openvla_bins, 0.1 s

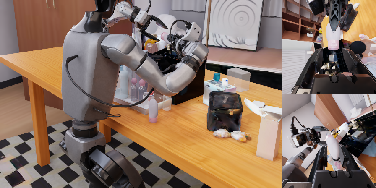R 116 -207 1294, -37 -39 84, 68 50 53, 27. L 79 -237 1334, 84 53 -5, -53 85 2, 50. Camera 530, 1 -94 -35

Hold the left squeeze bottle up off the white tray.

128 128 128 128 128 128 38 129 129 128 128 128 128 159
